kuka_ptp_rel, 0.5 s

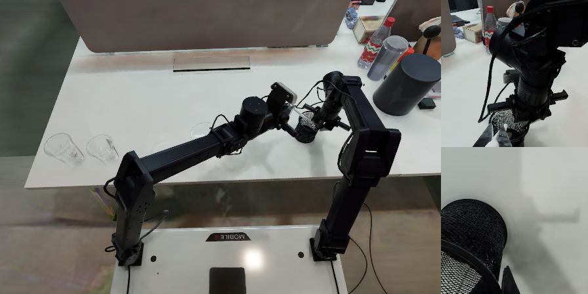R joints -7 115 99 -68 3 32, 406 -359 82, 7 -6 -100, -63 -78 0, 5. L joints -55 115 96 8 0 -1, 361 -205 273, 56 -80 -20, -81 -58 4, 7. Camera -101 2 866, 49 1 -87, -2 -100 -2

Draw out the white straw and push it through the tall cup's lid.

R: GRIP(0.0)
L: PTP_REL {A1 0.06, A2 -0.46, A3 -0.16, A4 -0.47, A5 -0.14, A6 0.01}
L: GRIP(0.0)
